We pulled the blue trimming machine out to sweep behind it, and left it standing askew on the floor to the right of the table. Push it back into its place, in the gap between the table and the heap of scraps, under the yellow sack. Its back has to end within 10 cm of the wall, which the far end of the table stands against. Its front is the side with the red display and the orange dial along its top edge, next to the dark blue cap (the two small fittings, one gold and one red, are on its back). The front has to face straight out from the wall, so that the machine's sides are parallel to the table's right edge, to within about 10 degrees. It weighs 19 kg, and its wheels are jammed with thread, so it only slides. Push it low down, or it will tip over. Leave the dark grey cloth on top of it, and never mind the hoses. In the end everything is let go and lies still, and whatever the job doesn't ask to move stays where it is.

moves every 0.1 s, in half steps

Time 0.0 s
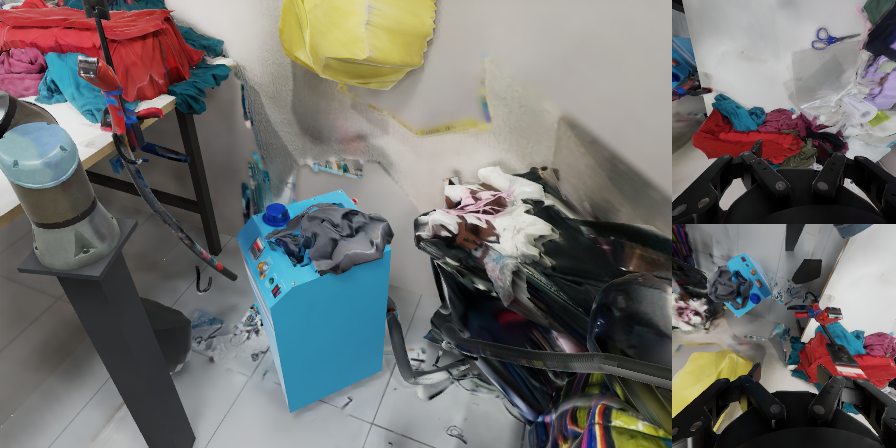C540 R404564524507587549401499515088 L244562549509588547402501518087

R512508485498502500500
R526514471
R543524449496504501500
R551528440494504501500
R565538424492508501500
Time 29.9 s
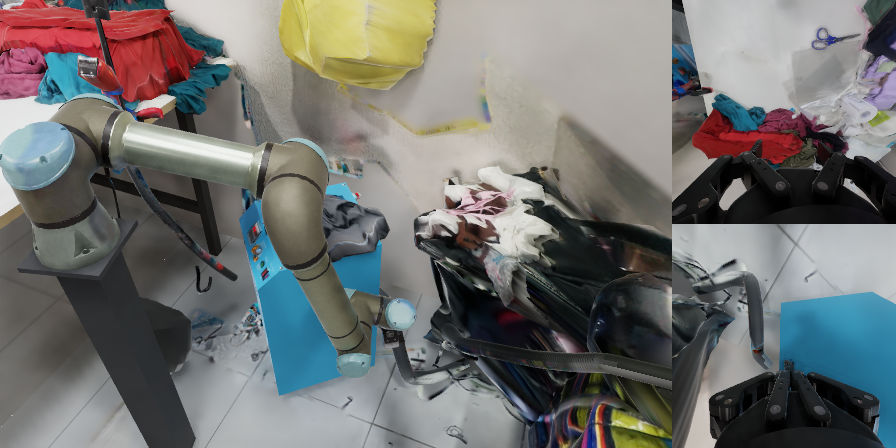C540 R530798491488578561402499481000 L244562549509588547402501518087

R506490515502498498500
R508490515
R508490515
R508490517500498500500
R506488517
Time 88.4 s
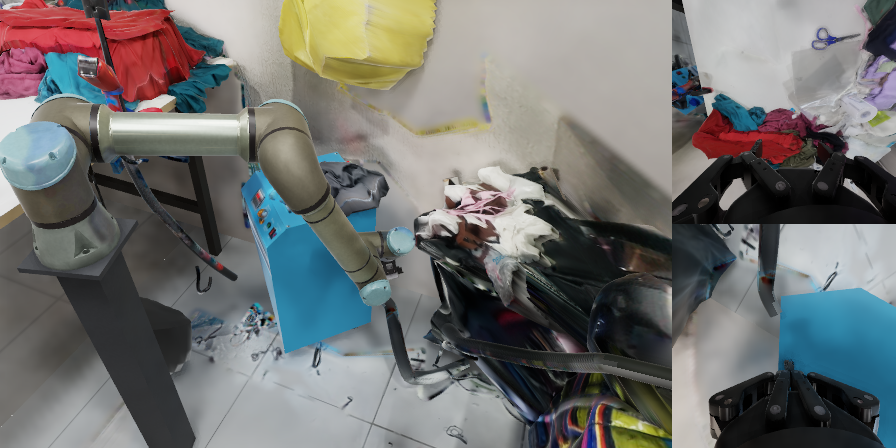C540 R530781537482578560404500472000 L244562549509588547402501518087

R504488519502498500500
R504488519
R504486519
R502488518500496500500
R502488518
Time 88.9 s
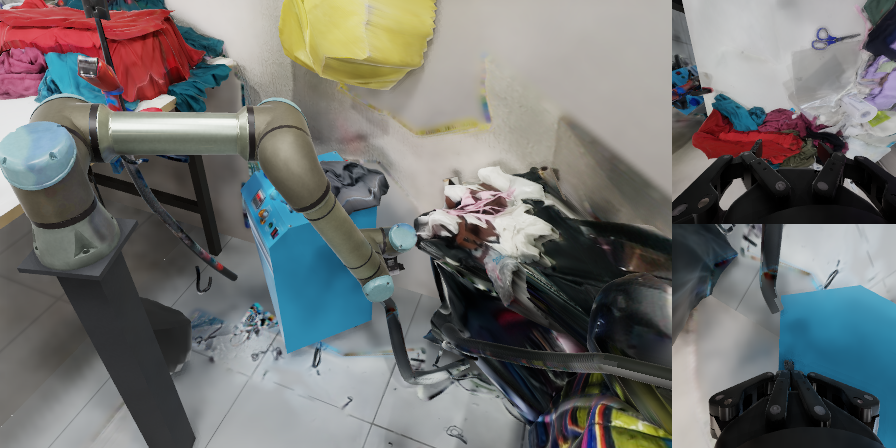C540 R531780539481578560404500471000 L244562549509588547402501518087

R503488521
R504488519
R504488519
R500490514
R500492512
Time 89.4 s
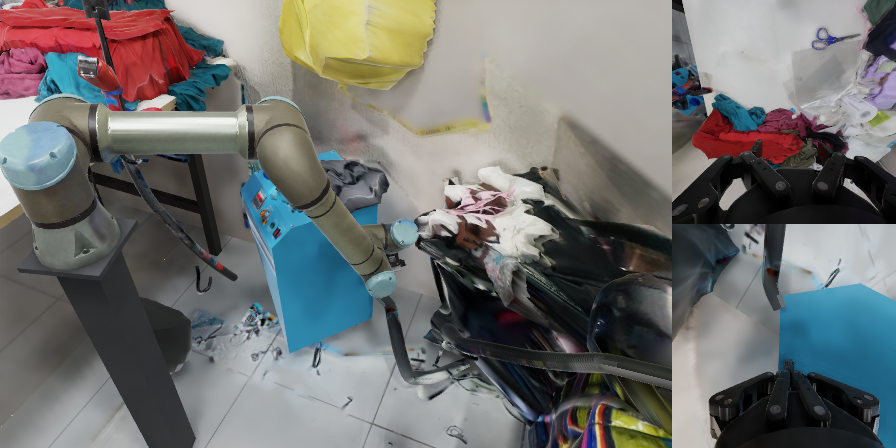C540 R531779541481578559405500470000 L244562549509588547402501518087

R499494510
R499496508
R499496508
R499496508
R499496508
R497496508
R497496508
R497496508
R497496508
R497496508
R497496508
R499496508
R499494510
R500492512502498500500
R500490514
R502490516
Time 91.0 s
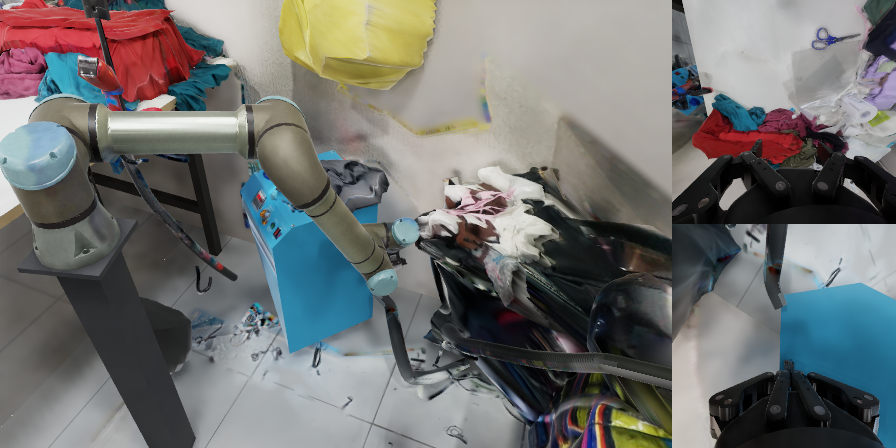C540 R532778542481578560405500470000 L244562549509588547402501518087

R500490518502496500500
R500490518
R500490516
R500490518
R502490518
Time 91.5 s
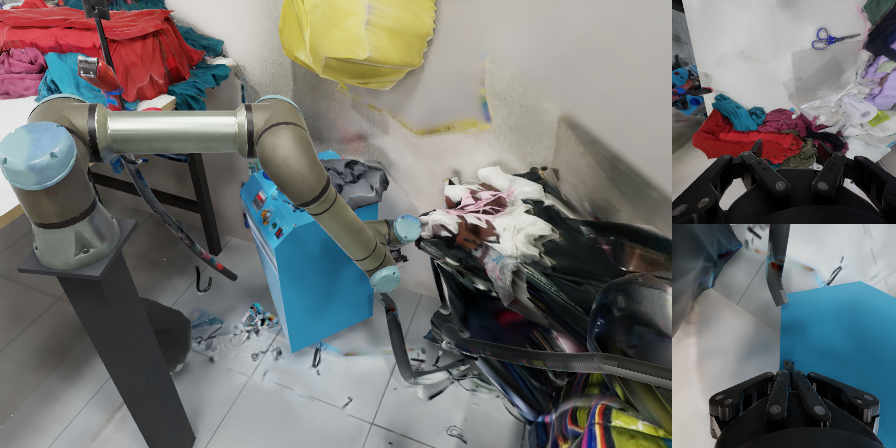C540 R533777544480578560405500469000 L244562549509588547402501518087

R501490520500498500500
R502490518
R501490520
R502490518502496500500
R501490520
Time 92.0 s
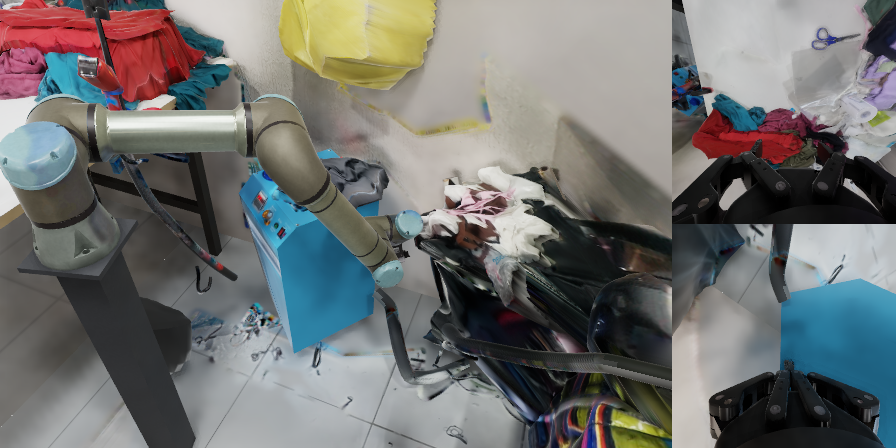C540 R534775546479578559406500467000 L244562549509588547402501518087

R500490518
R498494518
R497494520
R499492520
R497494520
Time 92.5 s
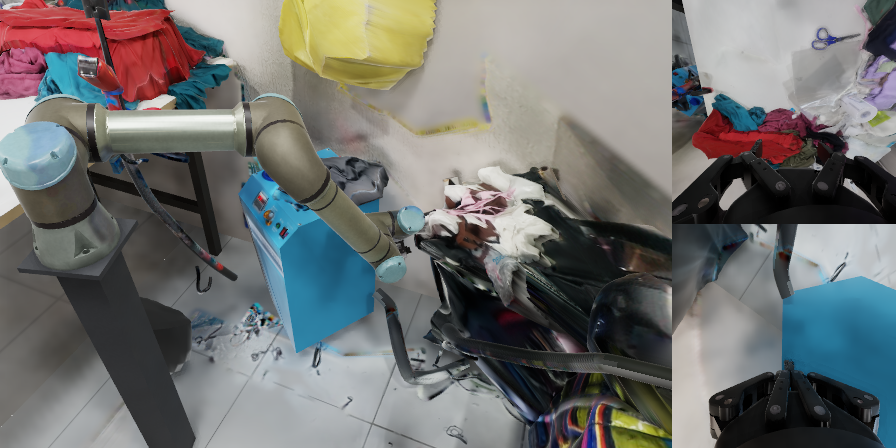C540 R535773549479578559406500467000 L244562549509588547402501518087

R496494518
R497494520500498500500
R496494518
R497494520
R496494518
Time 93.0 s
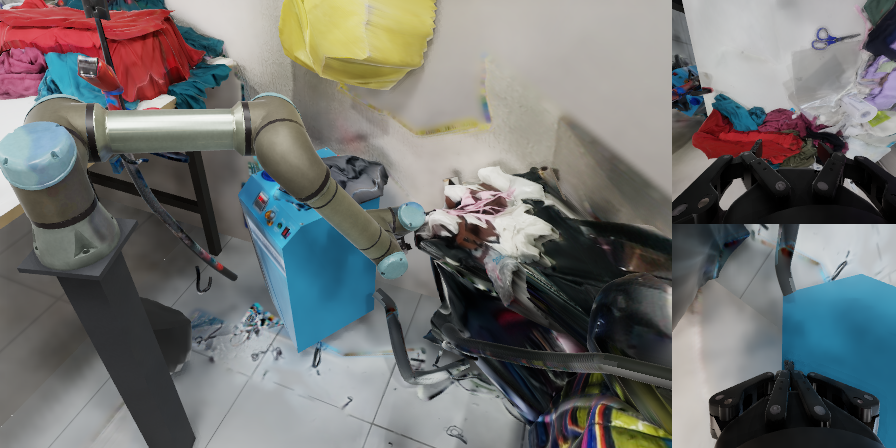C540 R536772551479578559406500466000 L244562549509588547402501518087

R497494520
R495494520
R497494520
R495494520
R497494520
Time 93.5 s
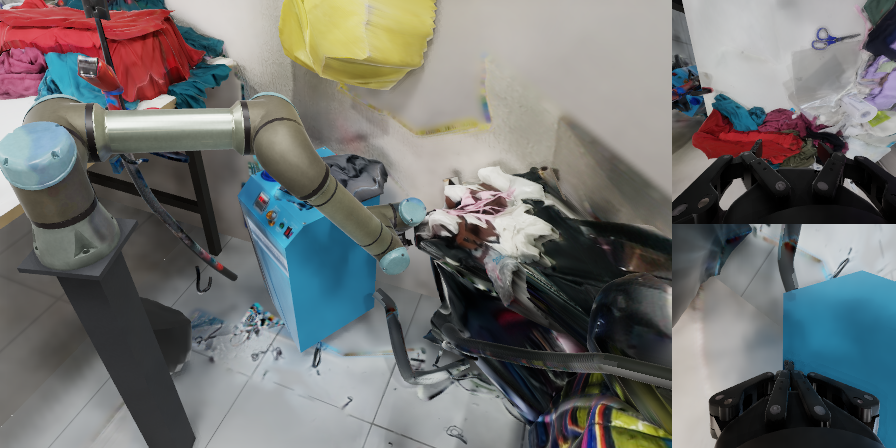C540 R536771554479578559406500466000 L244562549509588547402501518087

R495494520
R496494518
R496496518
R495494520
R497494520
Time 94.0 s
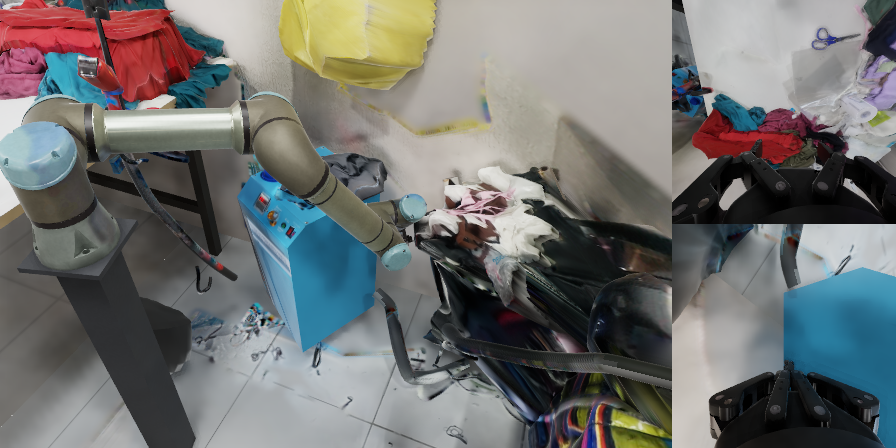C540 R537770556479578559406500466000 L244562549509588547402501518087

R495496520
R495494520
R493494519
R493494519
R495494520
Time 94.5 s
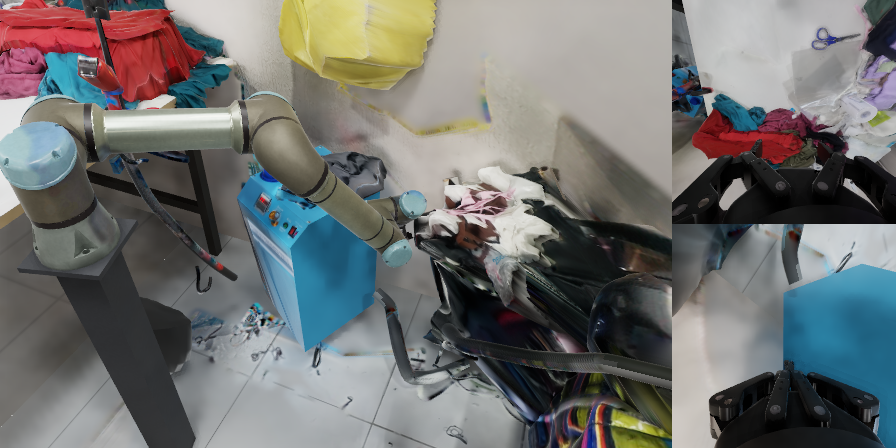C540 R537769559479578559406500466000 L244562549509588547402501518087

R497492520
R496494518
R493494519
R493496519
R493496519
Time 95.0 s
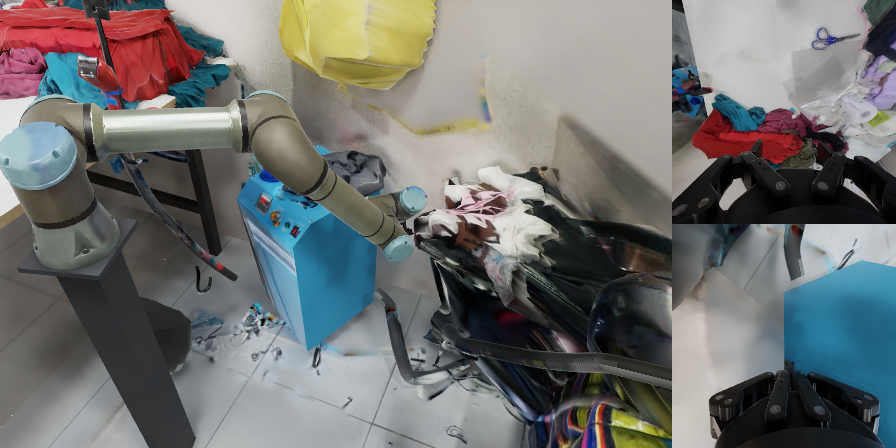C540 R538767561479578559406500466000 L244562549509588547402501518087

R495496520500502502500
R493494519
R493494519
R494494515
R494494511
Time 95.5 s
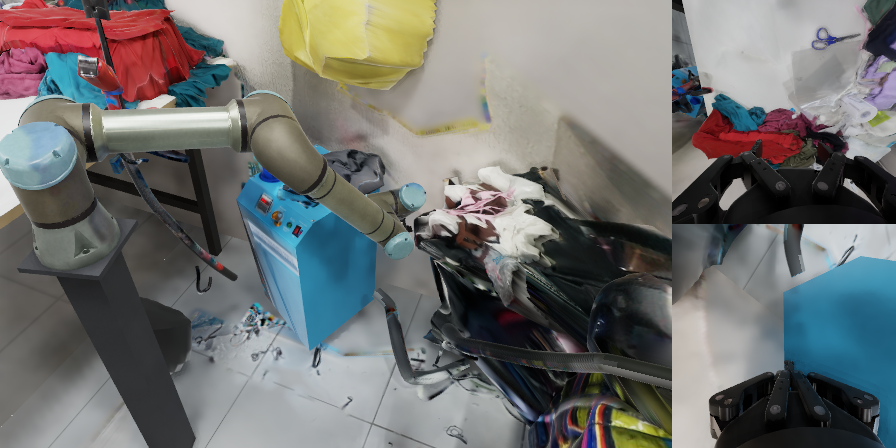C540 R538766564479578559405500468000 L244562549509588547402501518087

R495494509
R495496507
R495496507
R495496507
R495496507
R497496508
R497496508
R495496507
R495498507
R495498507
R495498507
R495498507
R495498507
R507498493
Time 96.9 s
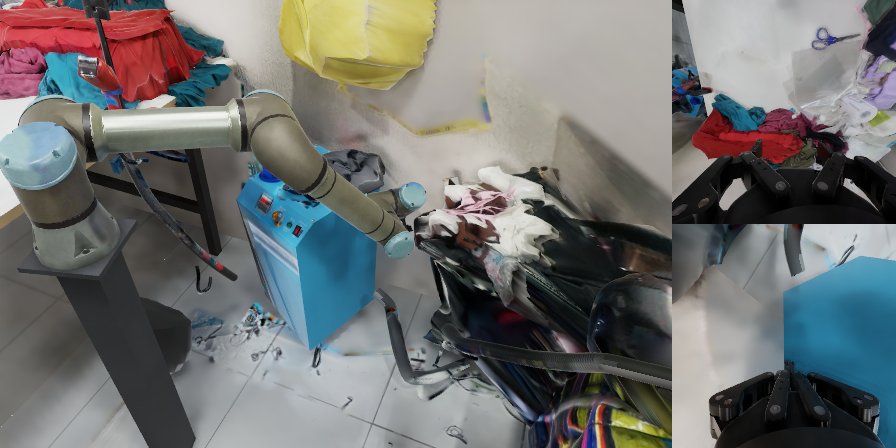C540 R538766564479578559405500467000 L244562549509588547402501518087

R519498476502496500500
R505502450
R481506433500496500500
R442506421
R428502418
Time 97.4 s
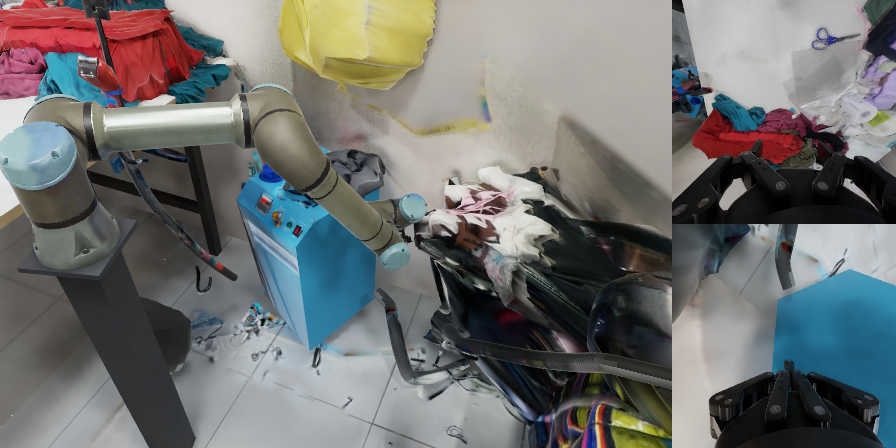C540 R533767551477578559406499465000 L244562549509588547402501518087

R411506413500502498500
R411506415500506498500
R409506413500510498500
R409506413500514500500
R409508413500516500500
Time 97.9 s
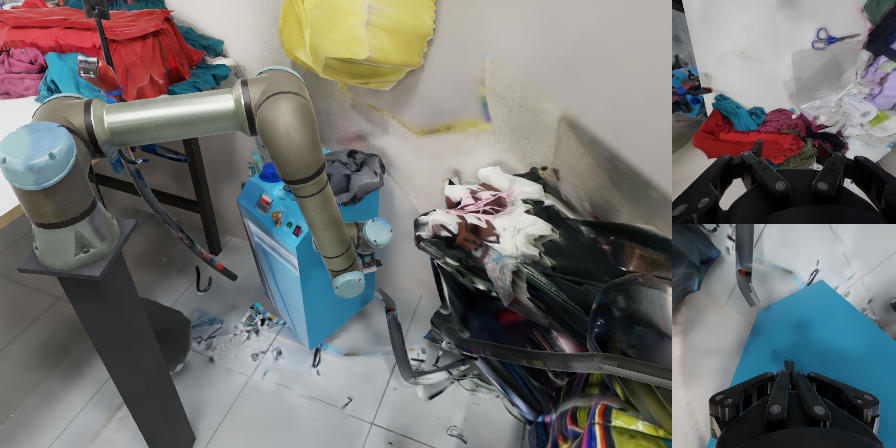C540 R510770531482578560404499471000 L244562549509588547402501518087

R409508415500520500500
R409508415500524498500
R409506415500528498500
R409508413500530500500
R405512414500532502500
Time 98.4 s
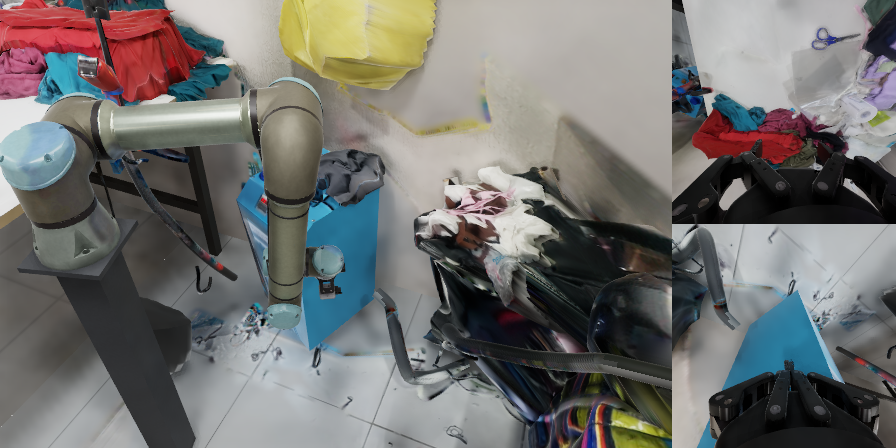C540 R489772511495578563400500492000 L244562549509588547402501518087

R399516424500534500500
R394520435500536500500
R401528488500534500500
R413534533500532500500
R431534559500524500500
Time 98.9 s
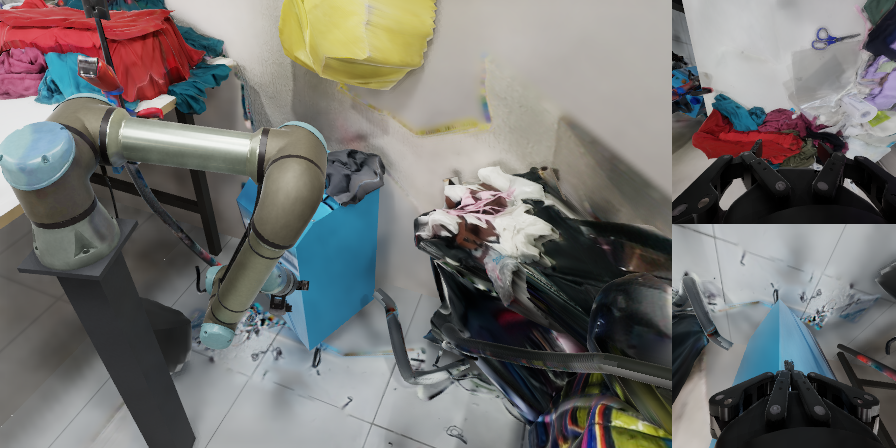C540 R467778506512578562402500518000 L244562549509588547402501518087

R444528553500520500500
R464522545500516500500
R470518540500514500500
R490512531500510500500
R500506528500508500500
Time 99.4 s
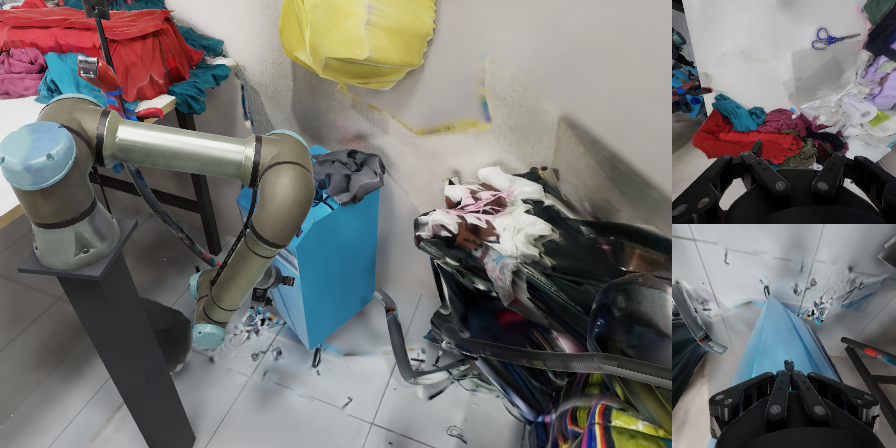C540 R461782515519578560404500530000 L244562549509588547402501518087

R508502517
R503500508
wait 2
R508500499
R517498496
R521496497
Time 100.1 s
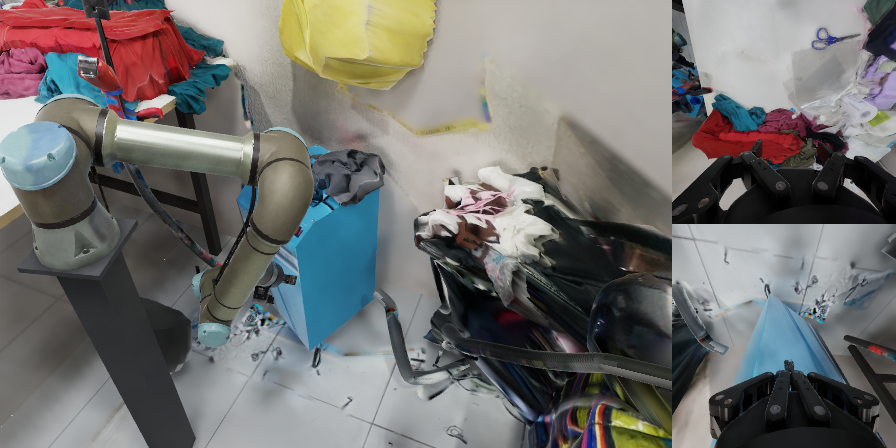C540 R463782516519578560405500531000 L244562549509588547402501518087

R521494497
R514496498
R512496498
R510496499
R510496499
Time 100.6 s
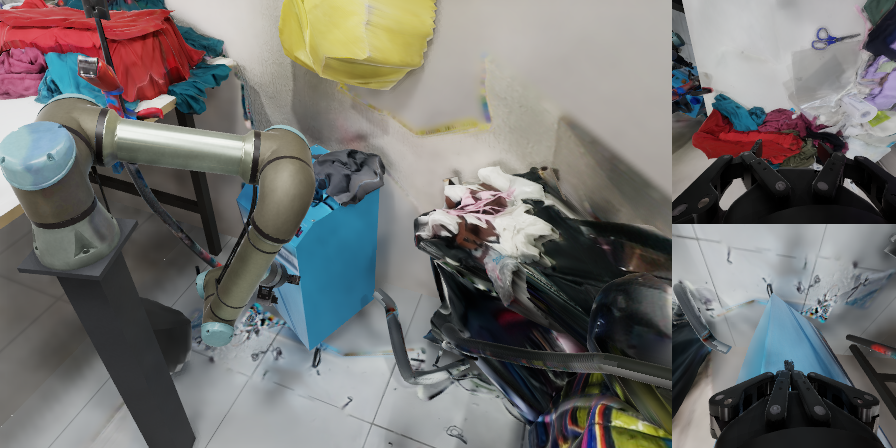C540 R465782516519578560405500531000 L244562549509588547402501518087

R508496499
R508494499
R508494499
R508494499
R508496499
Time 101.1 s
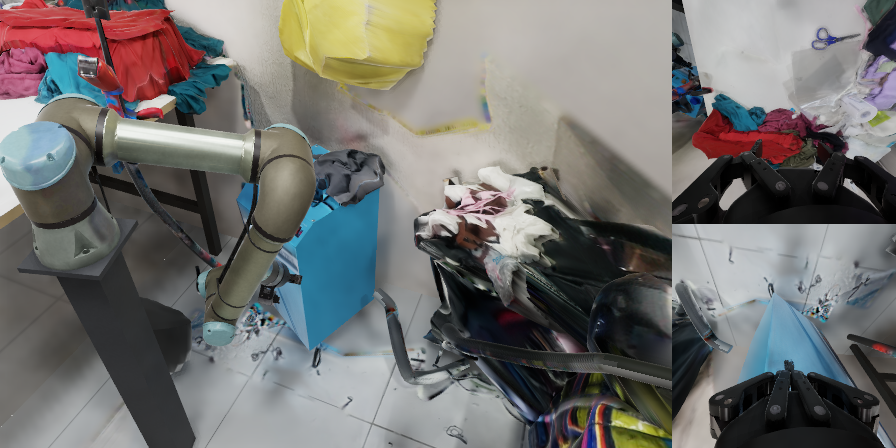C540 R466781515520578560405500531000 L244562549509588547402501518087

R508496499
R508496499
R508494499
R510494499
R508496499
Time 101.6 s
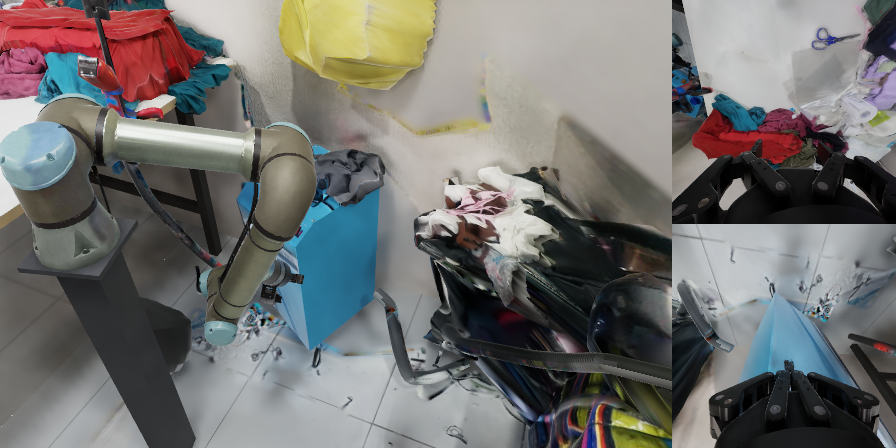C540 R468780515520578560405500531000 L244562549509588547402501518087

R508496499
R508496499
R508494497
R510492497
R510492499
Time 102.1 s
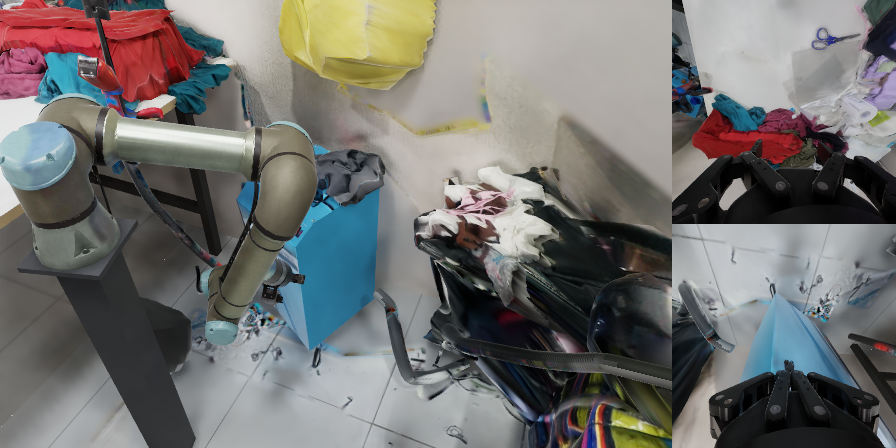C540 R468780514519578560405500531000 L244562549509588547402501518087

R512492500
R512490500500502498500
R514488500
R516488500
R516490500
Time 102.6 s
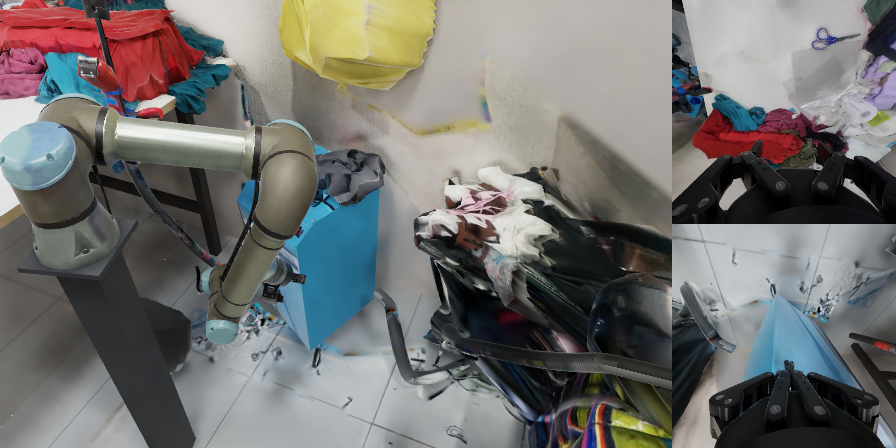C540 R469779514519578559405499532000 L244562549509588547402501518087

R516490500502502498500
R516488500
R516488500
R516488500
R516488500
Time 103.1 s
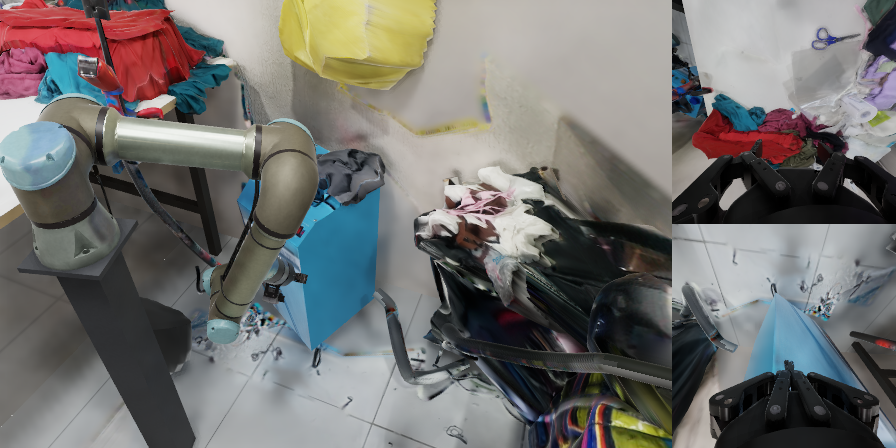C540 R470778514520578559406499533000 L244562549509588547402501518087

R518488500500502498500
R518488500
R518488500
R518488500
R518488500500502498500
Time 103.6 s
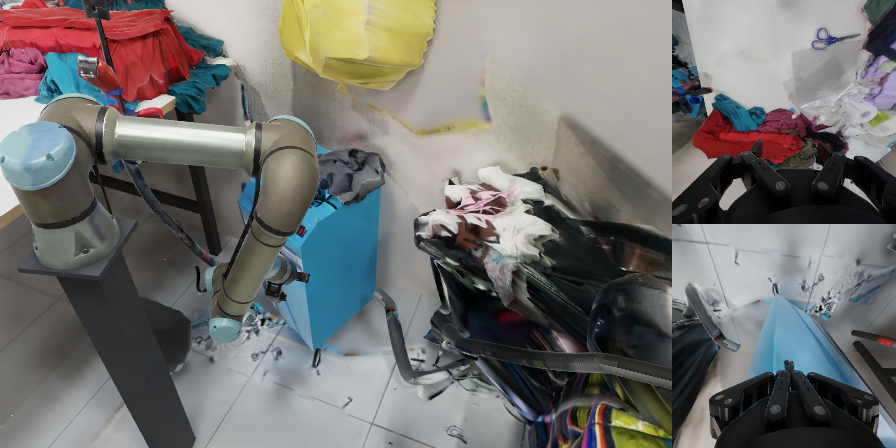C540 R472777513520578559406499534000 L244562549509588547402501518087

R518488500
R518488500
R518488500
R518488500503502496500
R518488500
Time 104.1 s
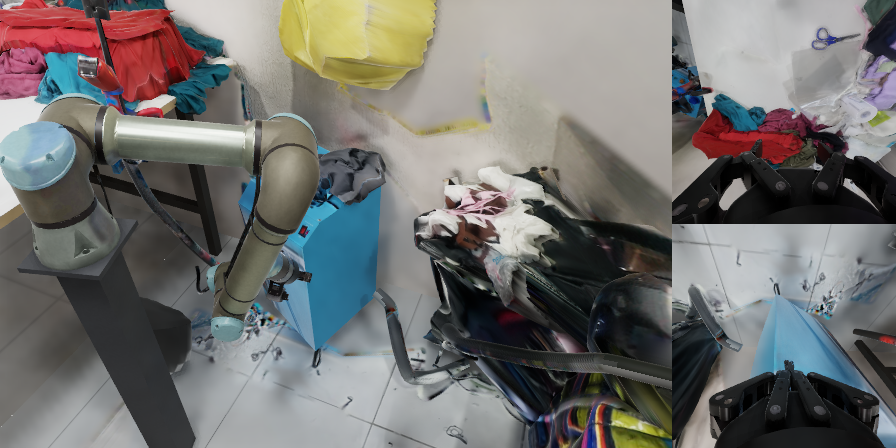C540 R474776513521578559406499535000 L244562549509588547402501518087

R518488500
R514490500
R516488500
R516488500500502498500
R518488500
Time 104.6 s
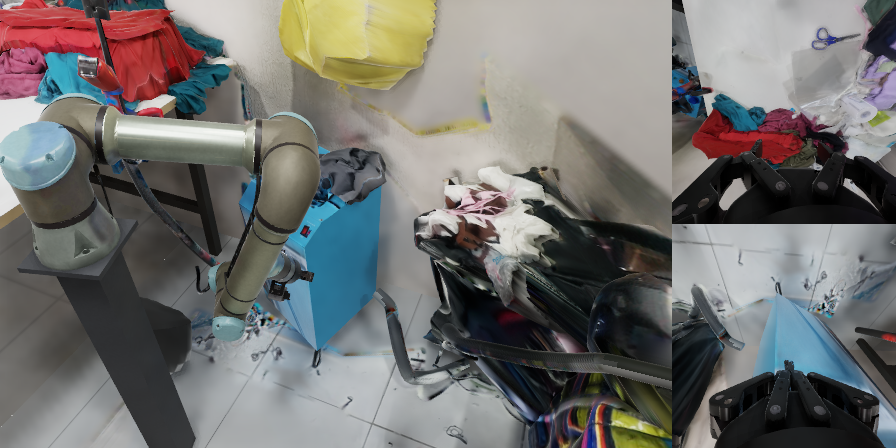C540 R476775513522578559407499536000 L244562549509588547402501518087

R518488500
R518488502
R518488502
R518488500500502498500
R518488500
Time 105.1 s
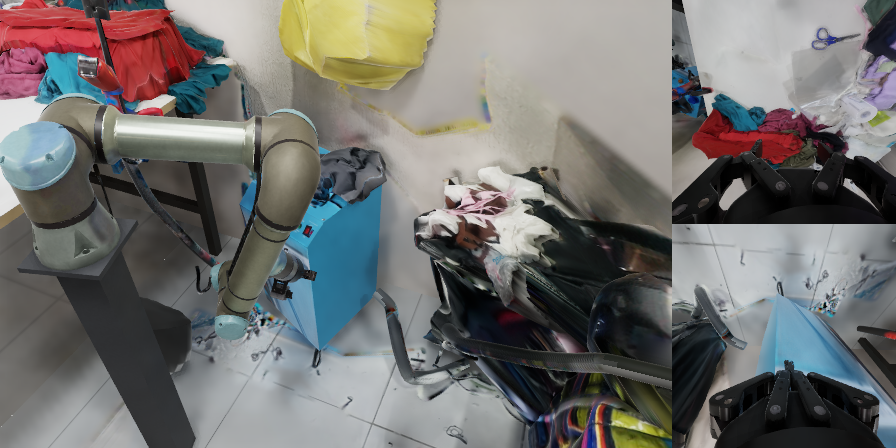C540 R478774512522578558407499537000 L244562549509588547402501518087

R516488500
R516488502
R516488502
R518488500
R518488500500502498500
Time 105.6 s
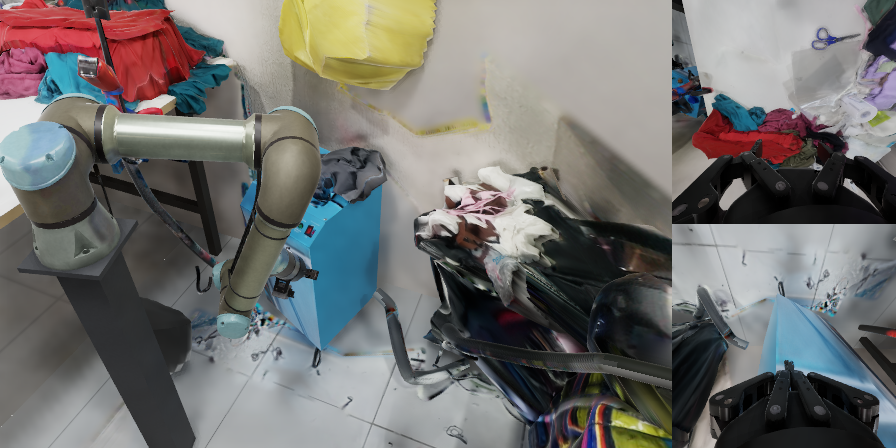C540 R479773512522578558407499537000 L244562549509588547402501518087

R518488500
R516488502
R516488502
R516488502503502496500
R516488502
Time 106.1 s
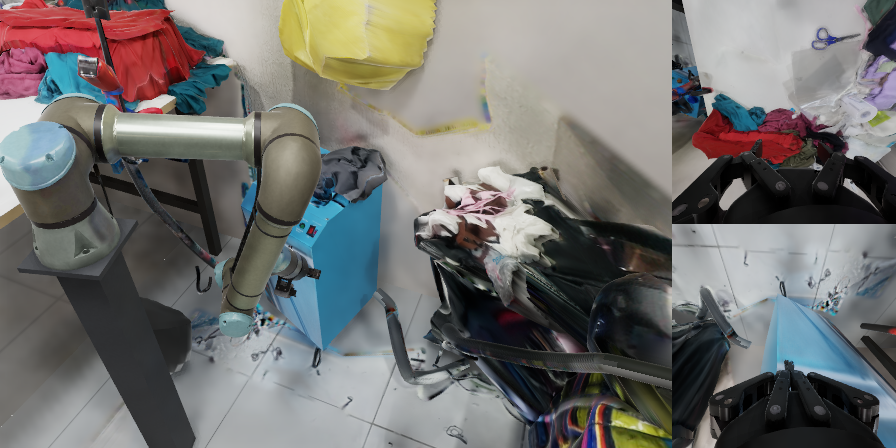C540 R481771512524578558408499539000 L244562549509588547402501518087

R518486502
R514490502
R516488502
R516488502
R518486500
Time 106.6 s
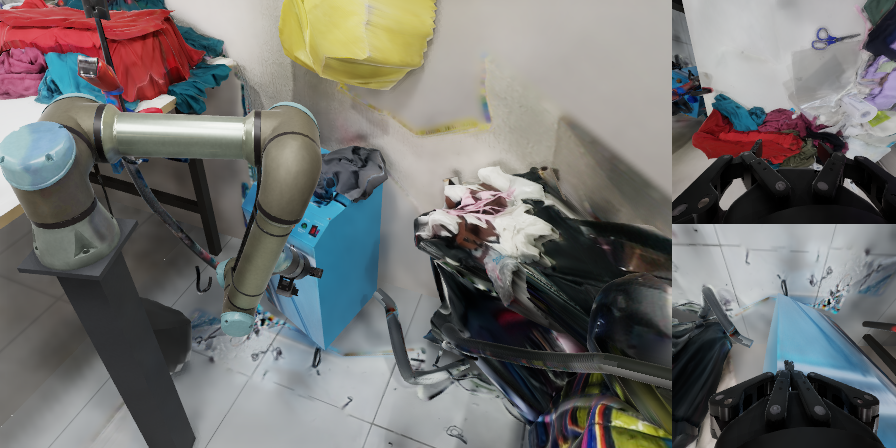C540 R483770512524578558408499539000 L244562549509588547402501518087

R518488500
R516488500500502498500
R516490502
R516488502
R516488502
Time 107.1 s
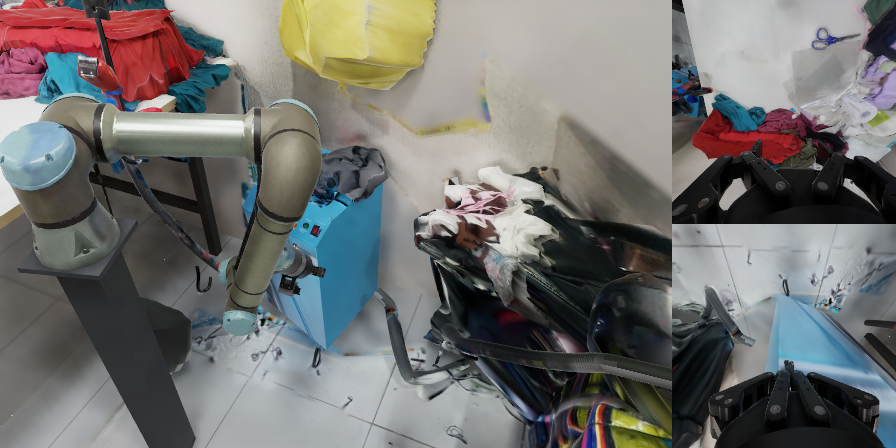C540 R485769511525578557408499540000 L244562549509588547402501518087

R516488502
R516488502
R518488502
R518486502
R518488502500502498500
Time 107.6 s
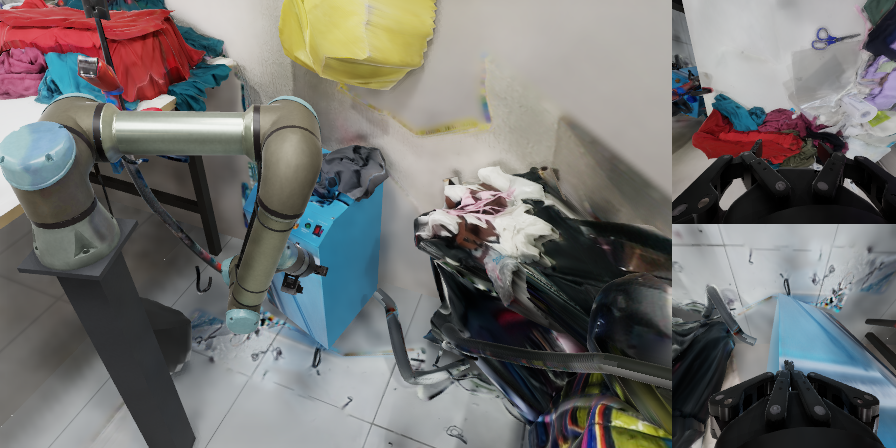C540 R487768511525578557408499540000 L244562549509588547402501518087

R516488502
R516488502
R514490504
R512492504
R508494503
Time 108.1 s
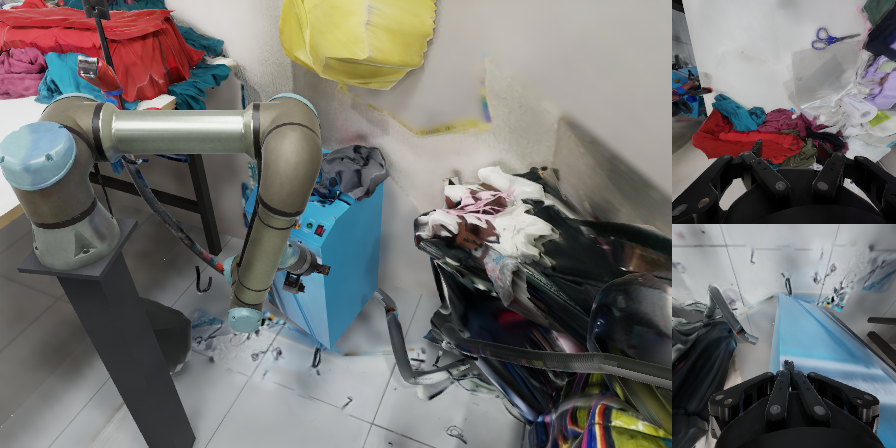C540 R488767511525578557409499541000 L244562549509588547402501518087

R506494503
R506494503
R506494503
R506494503
R506494503
R506494503
R506494503
R506494503
R506494503
R506494503
R508492503
R510490503
R512490504502502498500
R514490504
R514490504
R514490502500502498500
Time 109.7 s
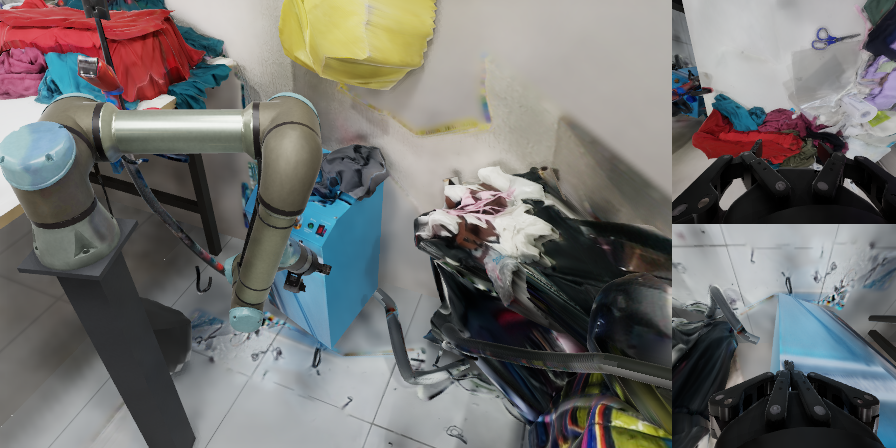C540 R489767512526578557409499542000 L244562549509588547402501518087

R516488502
R516488502
R516488504500502498500
R516488504
R516488504
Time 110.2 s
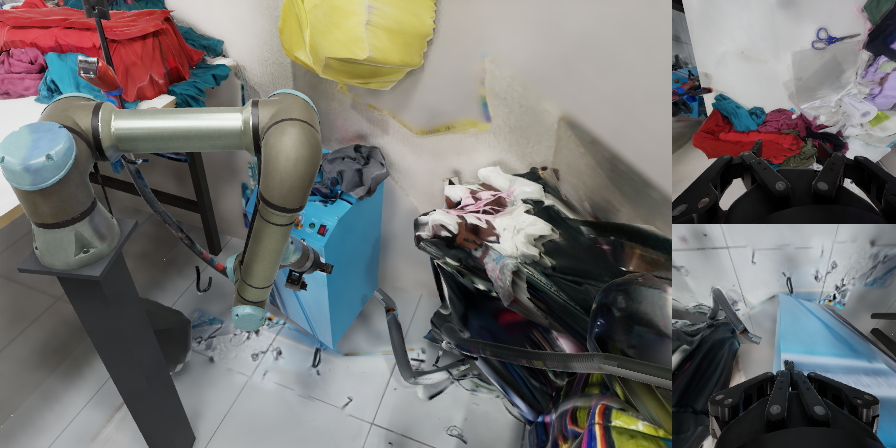C540 R491766511527578556410499544000 L244562549509588547402501518087

R516488504
R516490504503502496500
R516488504
R516488504
R512490504
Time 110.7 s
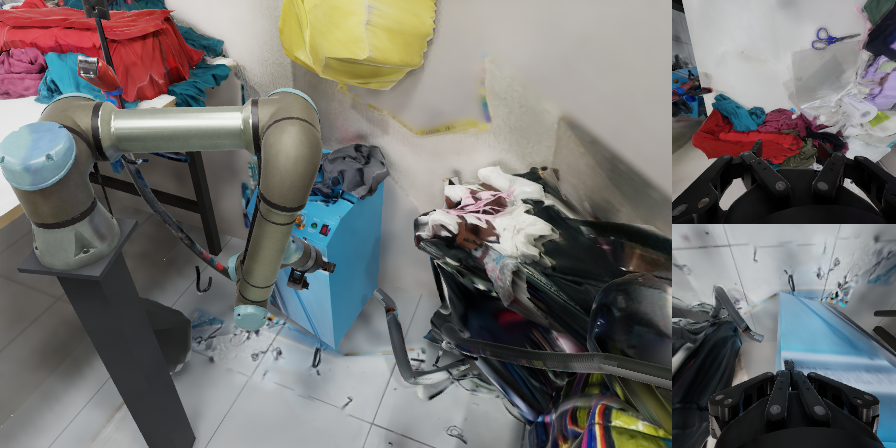C540 R493765512528578556411499545000 L244562549509588547402501518087

R514490504
R516488504
R516488504
R516488504
R516488504
